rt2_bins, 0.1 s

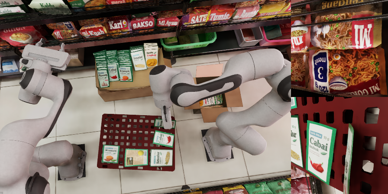R 101 -128 363, -61 -15 -78, 79 -11 -60, 16. L 486 365 521, 94 -34 0, 34 94 0, 77. Camera -33 -3 1273, 28 -3 -96, -12 -99 0

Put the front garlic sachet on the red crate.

0 128 128 128 128 128 128 212 128 128 128 128 128 128 0
